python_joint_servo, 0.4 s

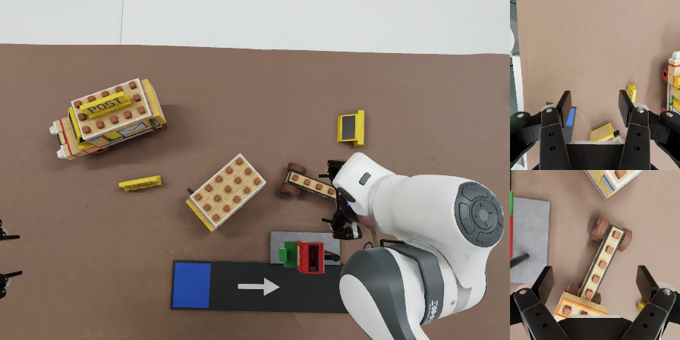R joints -12 -8 34 -128 23 133 -86, 499 -150 194, 12 28 -95, 99 7 14, 87. L joints 7 -32 -8 -132 -5 101 -95, 391 410 292, 0 -1 -100, 99 17 0, 57. Camera 450 10 878, 15 -2 -99, 0 -100 2
right.servo_j([-0.210, -0.144, 0.585, -2.232, 0.401, 2.314, -1.500])
right.gripper.move(0.087)
left.servo_j([0.121, -0.552, -0.139, -2.301, -0.082, 1.767, -1.665])
left.gripper.move(0.057)

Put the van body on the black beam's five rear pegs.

right.servo_j([-0.160, 0.041, 0.668, -2.029, 0.138, 2.234, -1.402])
right.gripper.move(0.088)
left.gripper.move(0.058)
